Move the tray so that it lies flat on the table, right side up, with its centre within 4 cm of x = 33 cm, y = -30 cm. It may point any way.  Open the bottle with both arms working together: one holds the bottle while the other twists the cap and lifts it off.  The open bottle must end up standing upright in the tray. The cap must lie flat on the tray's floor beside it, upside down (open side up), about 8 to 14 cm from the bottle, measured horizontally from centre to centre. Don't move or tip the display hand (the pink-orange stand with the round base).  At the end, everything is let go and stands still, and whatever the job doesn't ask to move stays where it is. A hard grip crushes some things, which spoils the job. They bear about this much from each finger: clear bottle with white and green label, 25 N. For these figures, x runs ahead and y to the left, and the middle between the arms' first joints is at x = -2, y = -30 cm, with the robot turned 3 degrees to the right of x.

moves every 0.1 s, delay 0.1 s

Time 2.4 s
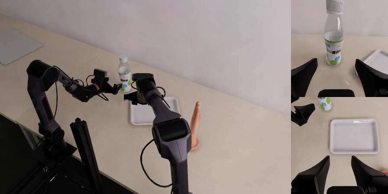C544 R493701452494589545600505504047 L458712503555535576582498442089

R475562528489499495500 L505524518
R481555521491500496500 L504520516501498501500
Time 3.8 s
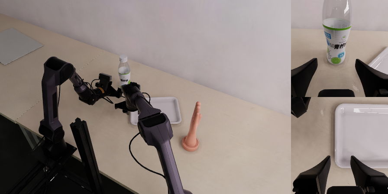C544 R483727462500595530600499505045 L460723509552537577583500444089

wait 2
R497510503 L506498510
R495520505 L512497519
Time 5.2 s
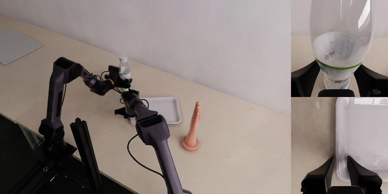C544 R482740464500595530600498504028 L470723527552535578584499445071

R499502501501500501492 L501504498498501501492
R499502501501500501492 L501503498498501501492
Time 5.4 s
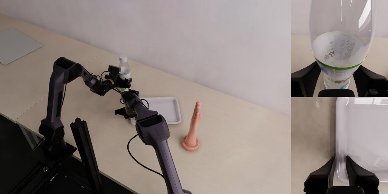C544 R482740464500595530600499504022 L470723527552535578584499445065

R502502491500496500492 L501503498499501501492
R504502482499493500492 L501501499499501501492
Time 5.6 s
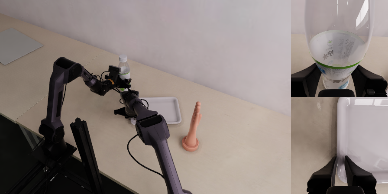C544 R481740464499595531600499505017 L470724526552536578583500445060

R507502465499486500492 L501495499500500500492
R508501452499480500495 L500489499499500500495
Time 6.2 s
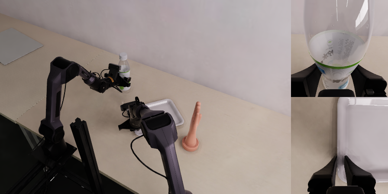C544 R486740444490595529593498537016 L470720526551539576583500444059

R515500449500477502500 L502466497502501498500
R516501450500477501500 L504471492502502498500
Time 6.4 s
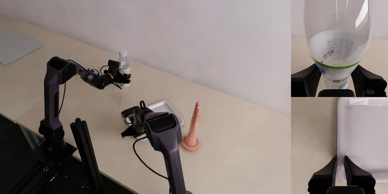C544 R488739435486595527587499549015 L470715526551539576583500444059

R513500459500481501500 L509473484501503497500
R510500467499485501506 L513473476500505497500
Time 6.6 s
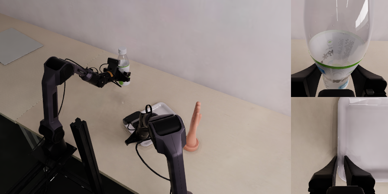C544 R491739427482595525580500560015 L470711525552538576583499444059

R506500480499491501508 L518476466498508496500
R503500489499496501500 L519479460497509496500
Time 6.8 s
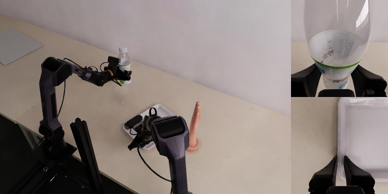C544 R492739423479595523575500566014 L472707522554538575581498442059

R501500494499499501529 L521481453497511496500
R500499496499500501529 L522482449497511496500
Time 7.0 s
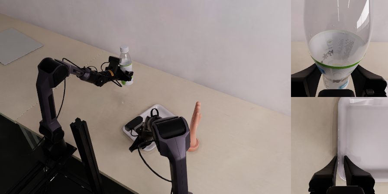C544 R493739422479595523573500568020 L475704516559538571578495438059

R501490496499500501518 L523483443496512496500
R502481495 L523483440495513496500
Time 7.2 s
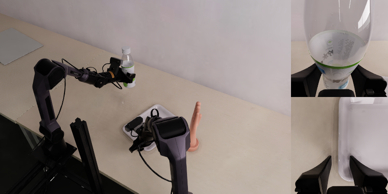C544 R493739421479595523573500568042 L479702508564539567574492434059

R504471495500501501500 L522485436495514496500
R506466495501501500500 L521486434495515496500
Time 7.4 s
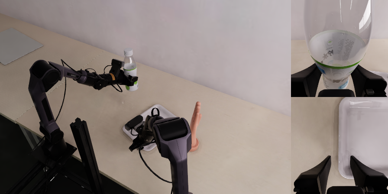C544 R493736421478595523573501568043 L483699499569539561569489429059

R511459502509505499500 L520488432495516496500
R514454510516510498500 L518488430495516496500
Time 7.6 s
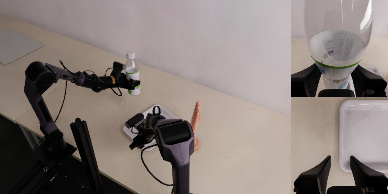C544 R494730420478594524574500568043 L486698489574540554563485424059

R518445517526516502506 L516489429495517496500
R521438521533520505506 L514490429495517497500
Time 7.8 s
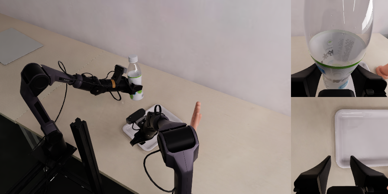C544 R496722422480592535577493563044 L489696478580540546556482419059

R519427522540521512508 L511492431494517497500
R517419522544520518505 L510493432494517498500
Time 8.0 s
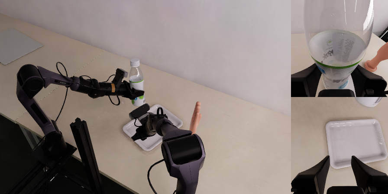C544 R499713425482583553584485552049 L492695467584540537548479415059

R511413516545516526508 L507494434494516498500
R507409511545511531506 L506494436495516498500
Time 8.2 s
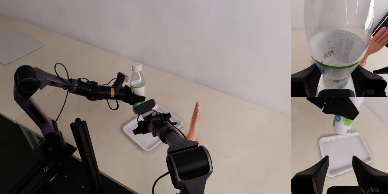C544 R501700428482566573591483538054 L494694456587541527539475411059

R500411503540503535508 L504495440495515499500
R493415496537496535505 L502495443495514499500
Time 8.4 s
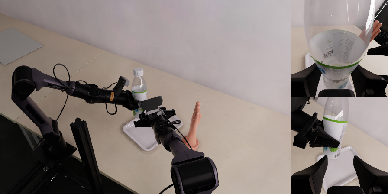C544 R503686430479542588596491527059 L495693446589541519531473409059

R488427489530491532506 L500496448496513499500
R488437485525489528500 L499496452496512499500
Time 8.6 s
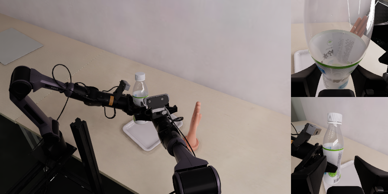C544 R502673430471520594596504529063 L496693438591541511524470408059

R491454486517490521500 L499497459496510500500
R492468488512491515500 L499497464497509500500
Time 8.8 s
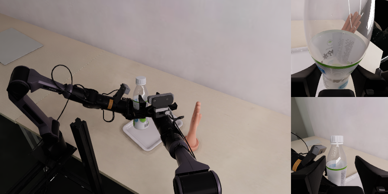C544 R501664428465502594593515534066 L496693431591541504519468407059

R495483493507494508500 L498497472498507500500
R497491496504497504500 L498496477498506499500
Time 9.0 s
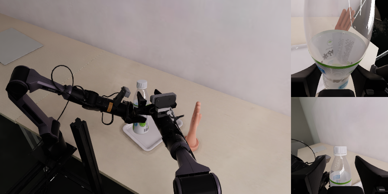C544 R499659426461494592590520539066 L497693425591542499515467407059

R499496498 L498496485499504499500
R500498499 L498496490499503499500
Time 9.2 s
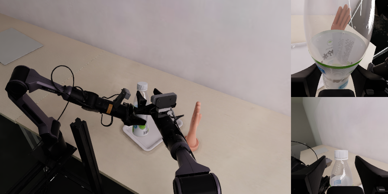C544 R499658426460492591589521541066 L497693423590543497513466407059

R499498499 L498496493
R499498499 L498496495
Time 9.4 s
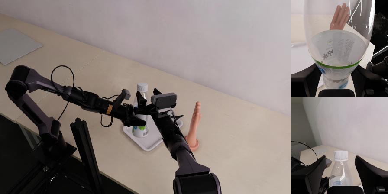C544 R499658426460492591589521541066 L496693422590543496512466407059

L499495495
L499495496
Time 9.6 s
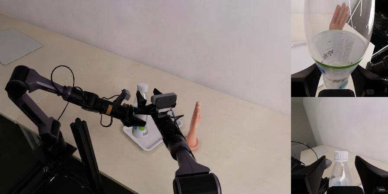C544 R499658426460491591589521541066 L496693421590543495512466407059

L499497497
L499498498
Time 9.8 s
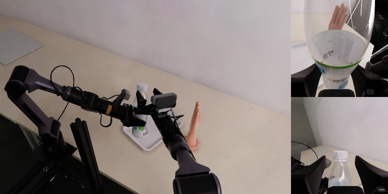C544 R499658426460491591589521541066 L496692421591542495511466407059

hold
hold
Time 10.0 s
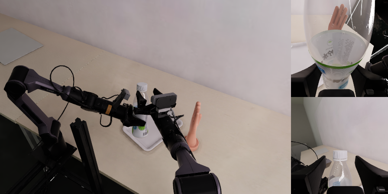C544 R499658426460491591589521541066 L496692421591542495511466407059

hold
hold
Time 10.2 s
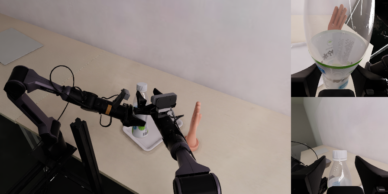C544 R499658426460491591589521541066 L496692420591542495510466407059

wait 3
R498499505499503498500
R495498510499506497500
R493496518499510496495
